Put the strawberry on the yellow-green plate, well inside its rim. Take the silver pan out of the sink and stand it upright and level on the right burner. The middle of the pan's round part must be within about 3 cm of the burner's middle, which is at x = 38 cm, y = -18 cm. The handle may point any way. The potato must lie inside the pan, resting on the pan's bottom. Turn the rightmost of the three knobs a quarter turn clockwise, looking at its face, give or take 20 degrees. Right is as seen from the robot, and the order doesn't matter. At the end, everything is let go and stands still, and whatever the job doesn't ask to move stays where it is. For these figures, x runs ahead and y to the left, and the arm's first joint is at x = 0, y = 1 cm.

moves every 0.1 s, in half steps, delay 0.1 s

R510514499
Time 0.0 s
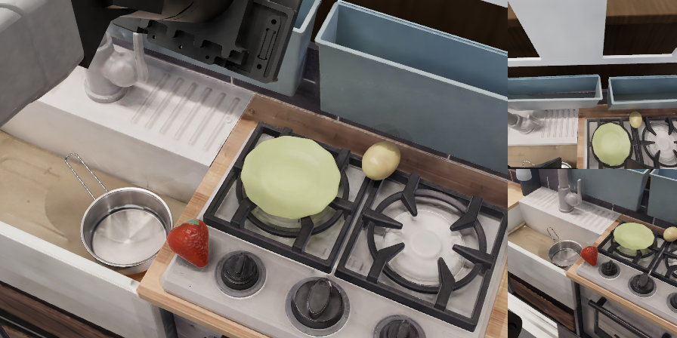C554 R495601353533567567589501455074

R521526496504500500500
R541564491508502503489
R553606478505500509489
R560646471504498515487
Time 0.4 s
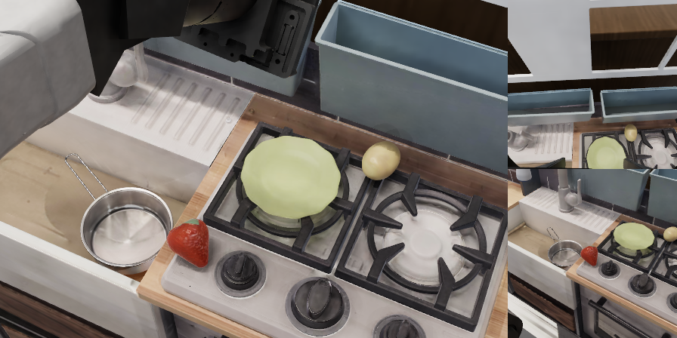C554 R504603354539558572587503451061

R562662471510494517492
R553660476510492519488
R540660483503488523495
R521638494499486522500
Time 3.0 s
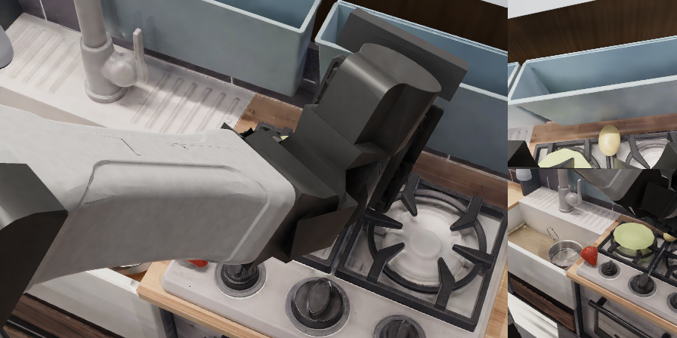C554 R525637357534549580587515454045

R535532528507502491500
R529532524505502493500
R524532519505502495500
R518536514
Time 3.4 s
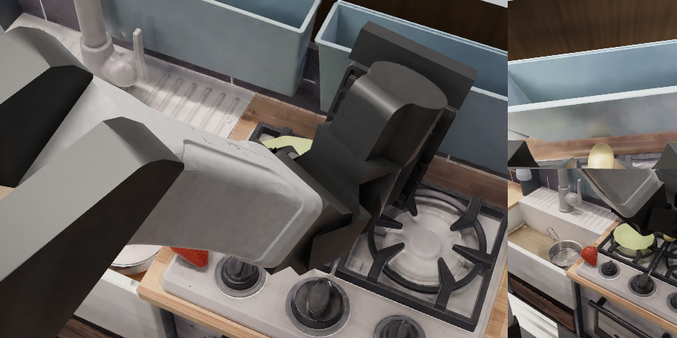C554 R530644361536545582588513454045

R515538512
R509538505498502502500
R506532503
R506516503
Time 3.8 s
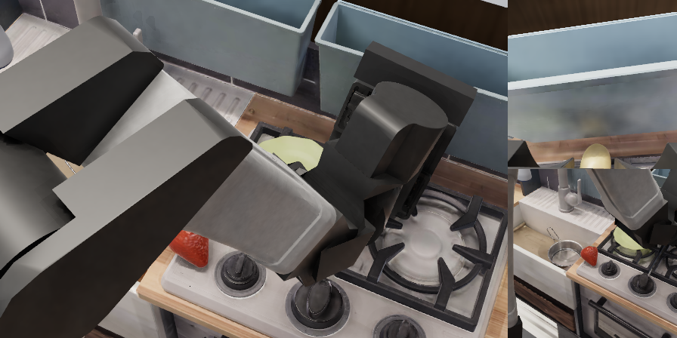C554 R531651362535546582588513454045

R506502503
R506498503500502498495
R506496503500502498495
R506496503500502498490
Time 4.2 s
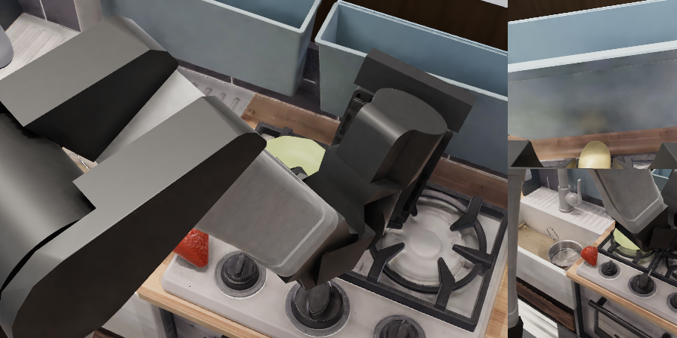C554 R531651362535546581588513454038

R506496503500502498490
R506496503500502498490
R506496503500502498490
R506496503500500498490
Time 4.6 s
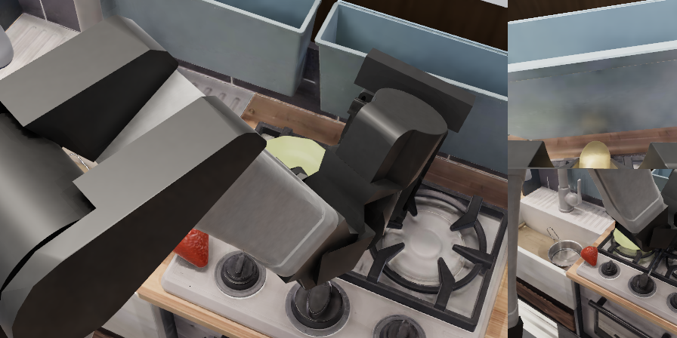C554 R531651362536546581588513454030

R506496503500500498490
R506496503500500498490
R506496503500500498495
R506496503500500498495
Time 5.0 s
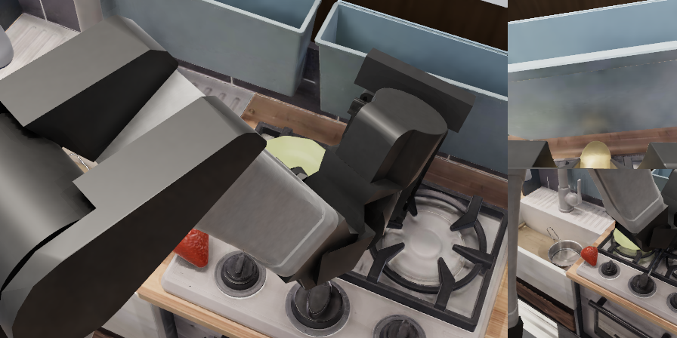C554 R531651362536546581588513454028

R507480505504500497495
R509462507507500493505
R507444505509500491500
R506428501512500487500
R499414490512500487500
R491408477509500489500
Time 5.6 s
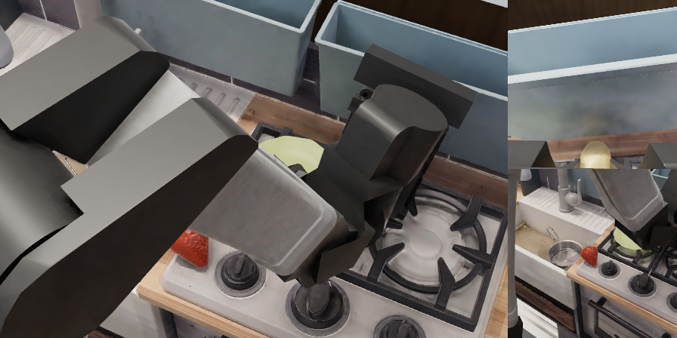C554 R532647362537543582588512454029

R489434476507500493500
R490462485504500497500
R487490488
R485494490
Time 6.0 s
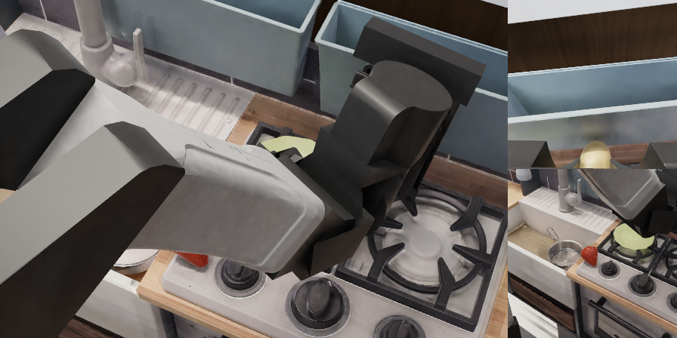C554 R532639360539541583588510453029

R487492490
R487492490
R491490493
R494490497
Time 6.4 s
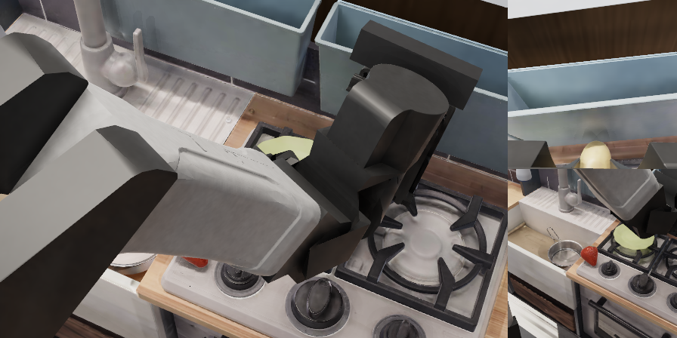C554 R531639359539541583588510453029

R496494500
R494500499
R494502499
hold
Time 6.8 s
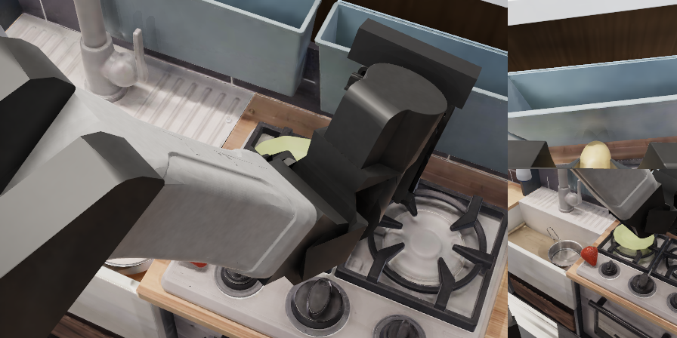C554 R531639359539540583588510454029

hold
hold
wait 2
R484494498
R468490496
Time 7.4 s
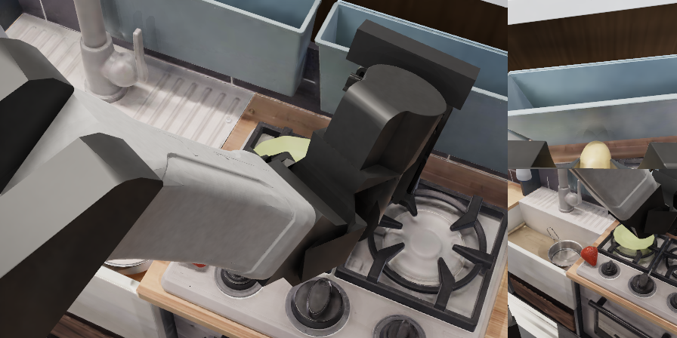C554 R530638359538540583588510454029

R434484494496500500500
R408482495492500501500
R380488493488500501500
R374492491484502500500
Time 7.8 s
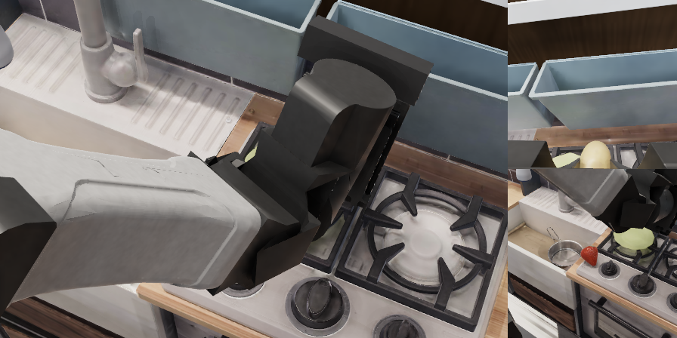C554 R515635356535544583590510457029

R373510485482506500500
R377520483480510500500
R384540480478512499500
R388554478478514499500
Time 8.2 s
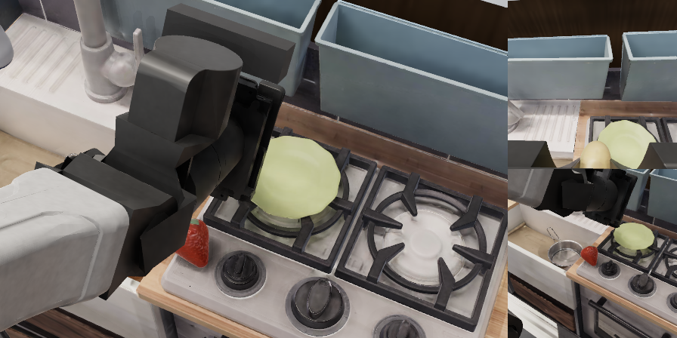C554 R489637355528554580593506463029

R400574478480516500500
R408588477480518500500
R432596482482520500500
R449604486484520498500
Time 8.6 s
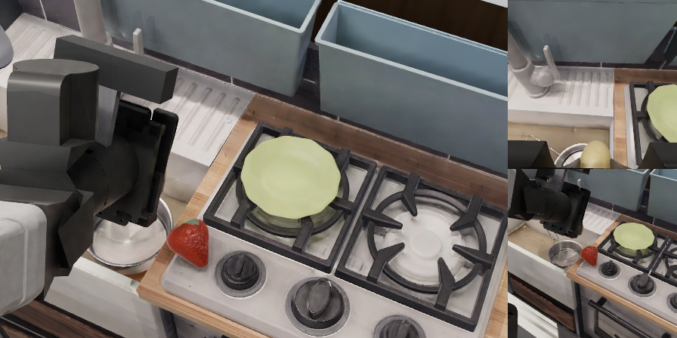C554 R469650352527562574593502464029

R479594491490518497500
R497584492492514497500
R507564495494512497500
R505550495494508497500
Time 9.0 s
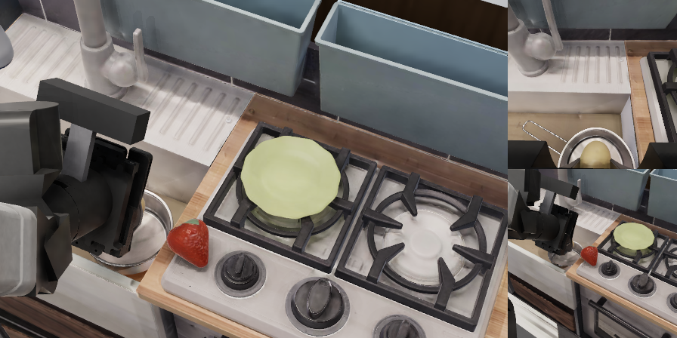C554 R467662352531564571591501459029

R503532494494506497500
R501522494494504497500
R500514496
R500514498
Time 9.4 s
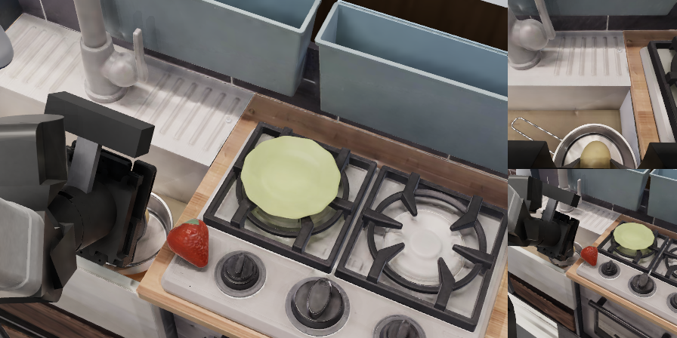C554 R467665351532564570591501458029

R500512498
R500512498
R500508500
hold
hold
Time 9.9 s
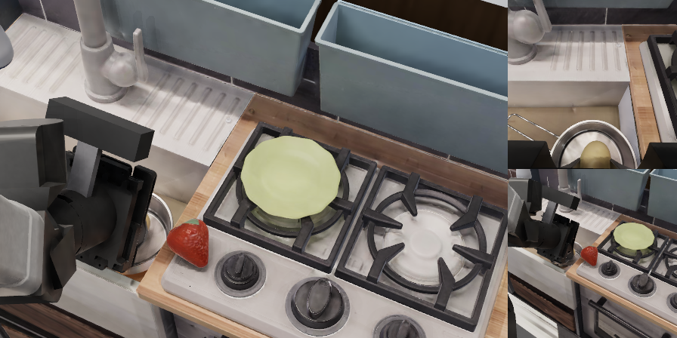C554 R467667351533565568590499457029

R500498504
R498498504
R498498504
R500498504
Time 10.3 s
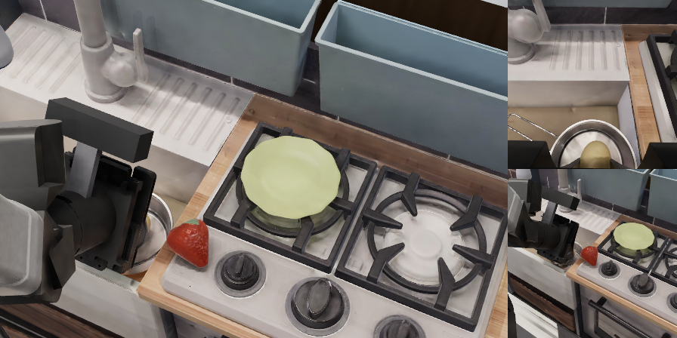C554 R467667351534565568590499456029

R500498504
R500498504
R500498502
R500496504
R500496504502500500514
R500496504502500500514
R500496502502500500509
hold
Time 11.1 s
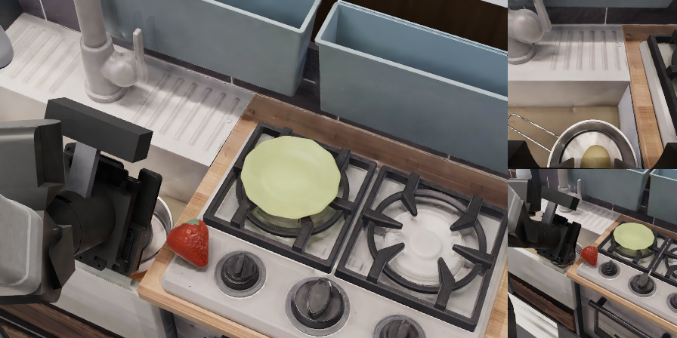C554 R467667351534565568590499456042

hold
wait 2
R499480510508500501500
R500462518514500502500
R499446524520500500500
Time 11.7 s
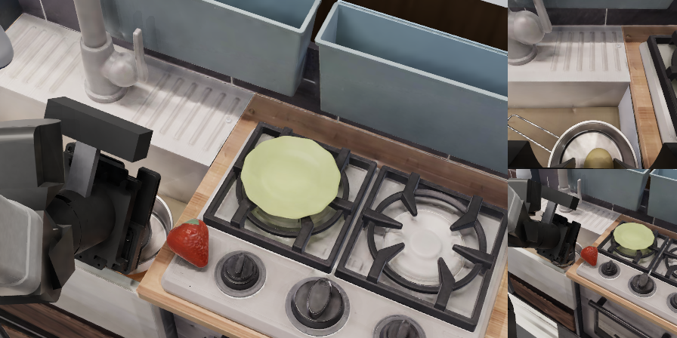C554 R467665352534563570590500456042

R499440526524500501500
R498440514520498500500
R498438502518496500500
R496434467502474496500
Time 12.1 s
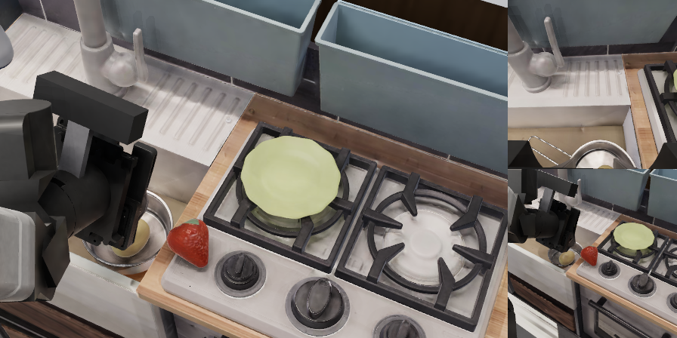C554 R467654356533554578590507457042

R496434437487454492500
R495436427477430487505
R492436437477416487505
R492432449480404485507
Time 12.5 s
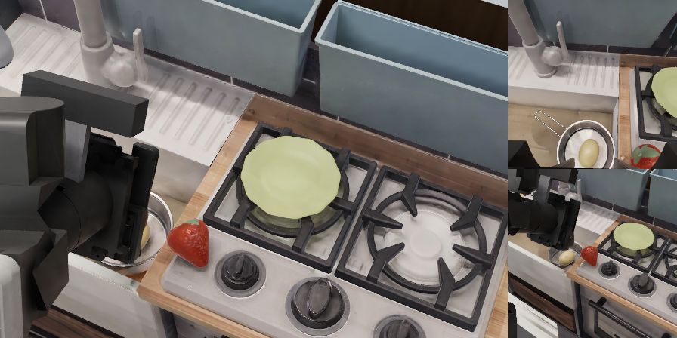C554 R469646341519566573597499476048

R492430453484396486500
R504436454488398486508
R513442459492400487505
R528462489499414488506
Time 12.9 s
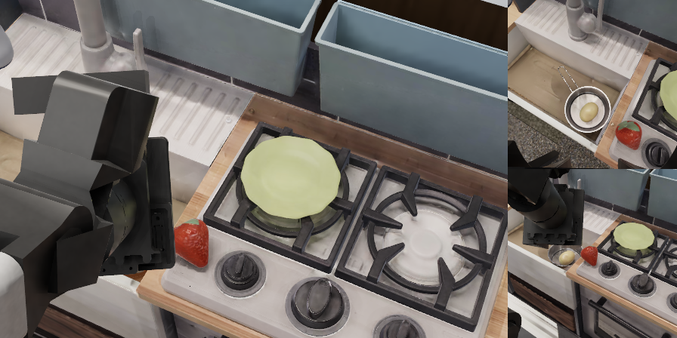C554 R471638328491579561599499516057

R538482517503424488500
R533502530507446491500
R524512533509464493500
R511506524511478495500
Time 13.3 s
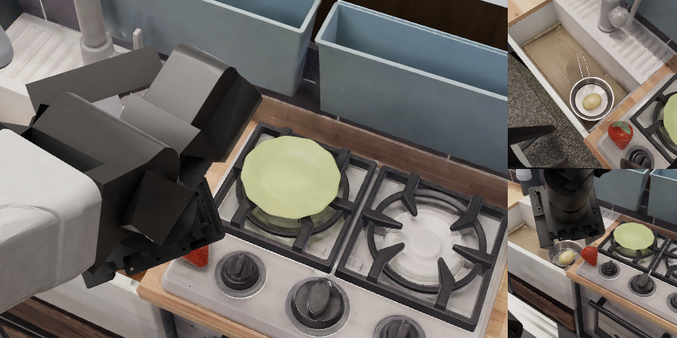C554 R477638330477581555590496543059

R506498515508488499500
R503494508506494501500
R503496506504496500500
R503496506
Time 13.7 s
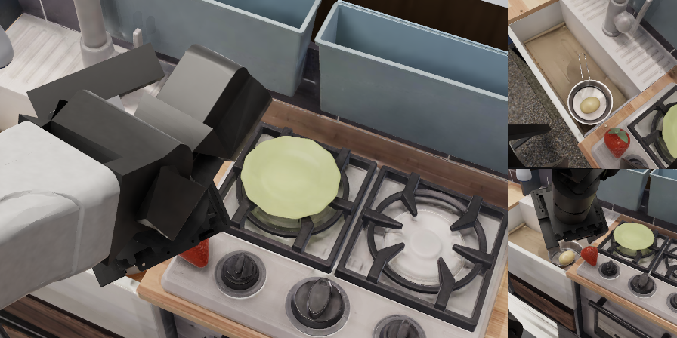C554 R477639331476580555588495546059

R503496506
R503496504
R503496504
R502496502
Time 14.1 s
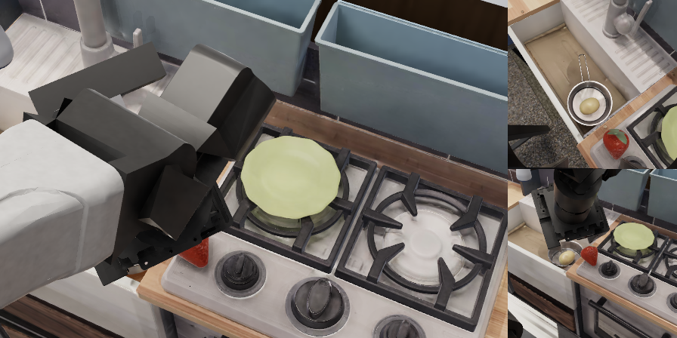C554 R478638332475579556588495547059

hold
hold
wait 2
R508514513
R517528526
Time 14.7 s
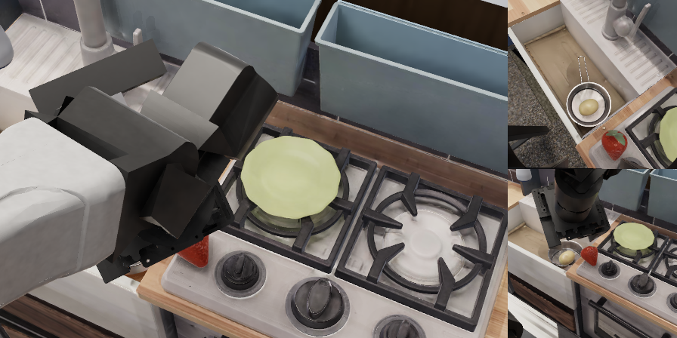C554 R478638333475579557588494548059

R520536533
R519538528
R513538522
R510538517496500503500
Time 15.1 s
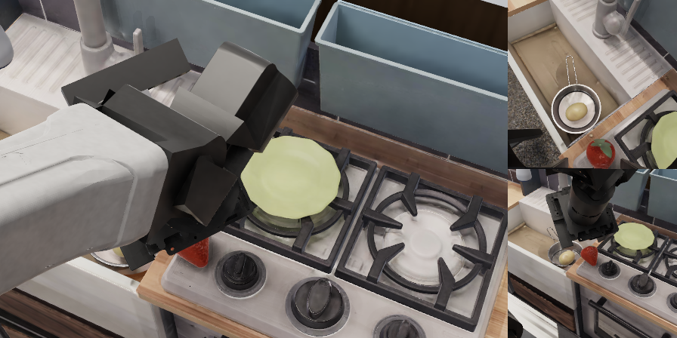C554 R482644339475579557588494548059

R507540511493500505500
R503546506491500509500
R502540504491500507500
R500534502493500505500
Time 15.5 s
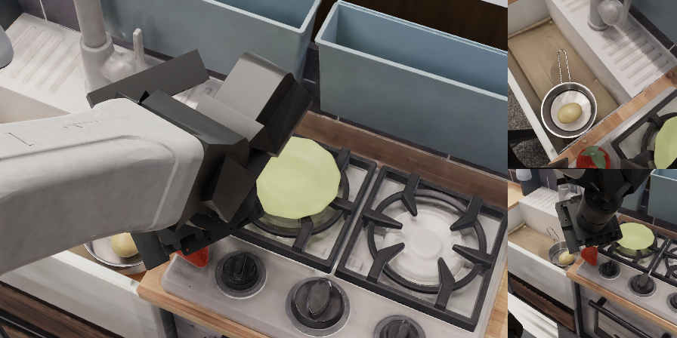C554 R483652341472580553588499548059

R500520502
R498510500
R496506498498500502495
R496506498498500502495
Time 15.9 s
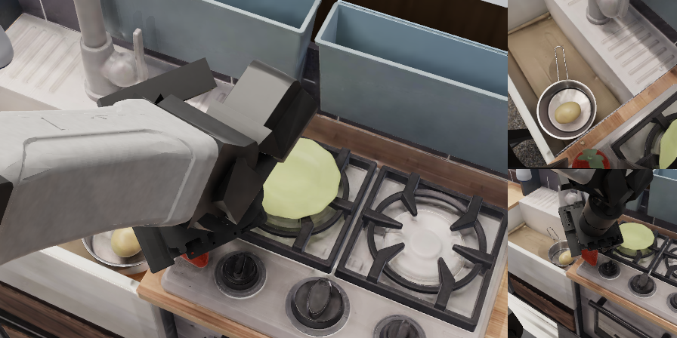C554 R484653341472580553588499548057

R496506498498500502490
R496504498498500502490
R496504498498500502490
R498502498500500502490
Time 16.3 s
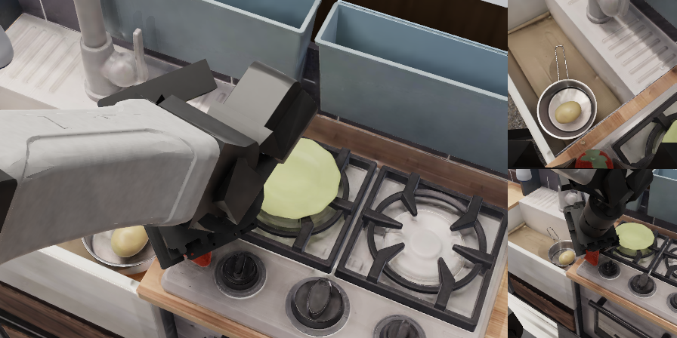C554 R484654341472580552588500548041

R498502500500500500495
R498502498500500500490
R498502498498500500490
R498502498498500500495
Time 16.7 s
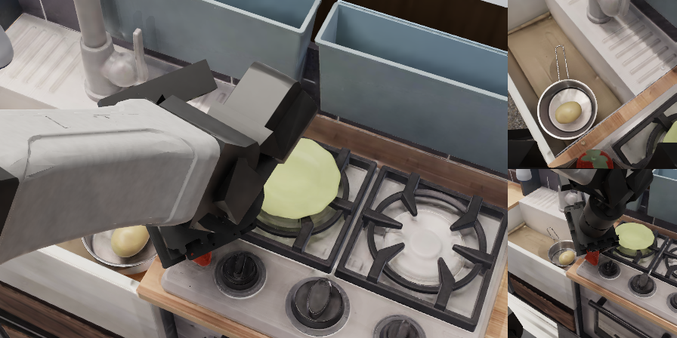C554 R484654341471580552588500548035

R498502498500500500490
R498502498500500500495
R498502498498500500495
R502484502504500497495
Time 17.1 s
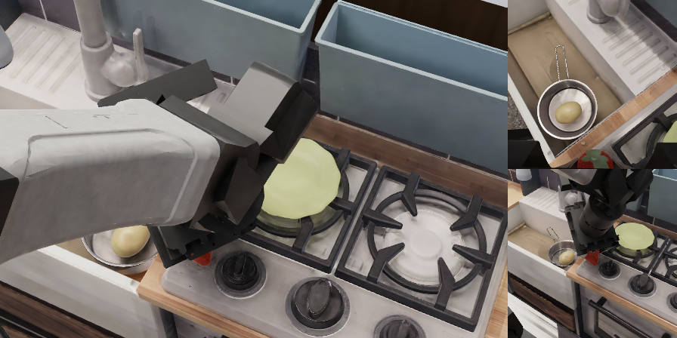C554 R484654341471580552588500548035

R507464509511500491505
R510446513518500486500
R512432516524500483500
R510430513524500483500
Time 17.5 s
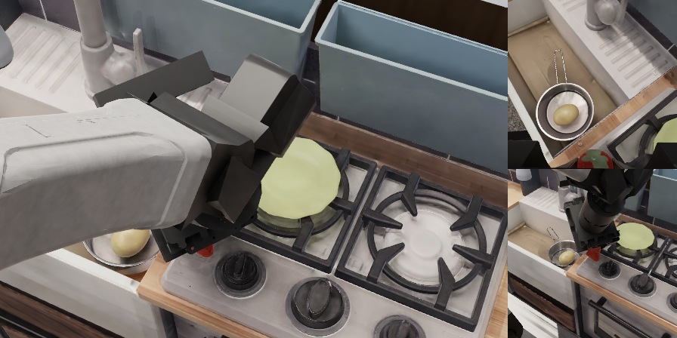C554 R485648343475578558588493548035

R509434511522500485500
R503454506515500490500
R502472502509500493500
R500484500
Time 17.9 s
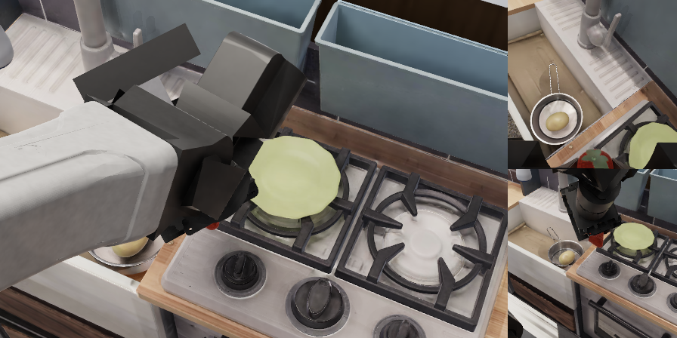C554 R486642344480574564587484547035

R500488500
R500488500
R500488500
R500490500
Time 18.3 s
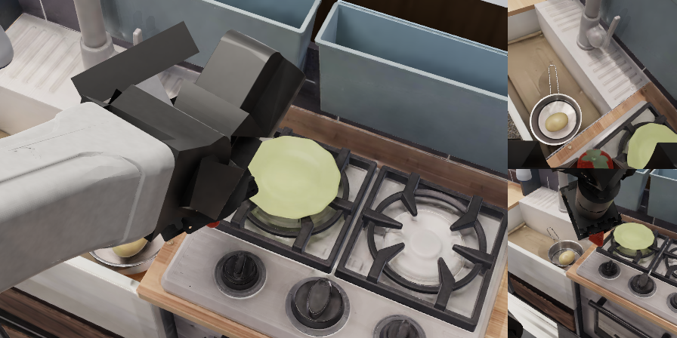C554 R486641344480573565587483546035

R500496498
hold
hold
hold
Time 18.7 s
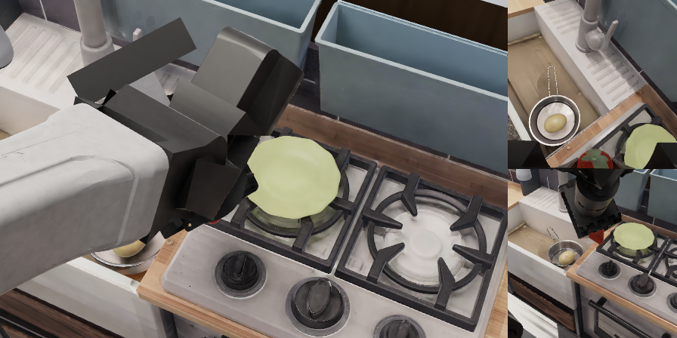C554 R486640344481573566587482546035

R510486503500506502500
R517468508500510502500
R545440528504528502500
R575418547508544503500
R600448557505558507500
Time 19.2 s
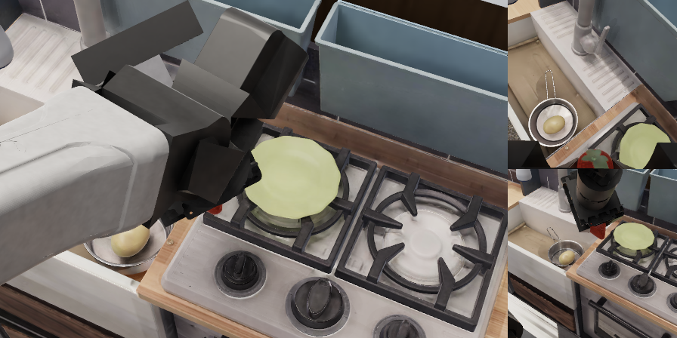C554 R490632348486571569590481538035

R610496556500566514500
R594556542496566518500
R575588527496562520500
R545590512494546515500
